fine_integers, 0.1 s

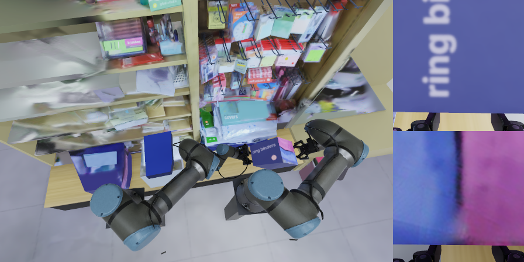R 333 -745 408, 2 78 -62, 100 0 3, 60. L 337 -457 381, -4 -79 -61, -100 5 1, 60. Camera -154 -39 1804, 47 -2 -88, -9 -100 -2
33287,-74491,40803,-16775,-17049,-8395,6016,33666,-45714,38081,16348,-17020,7853,6037

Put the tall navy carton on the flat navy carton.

33058,-74010,42200,-16871,-16983,-8439,6023,33860,-45496,39732,16120,-17030,8035,6024
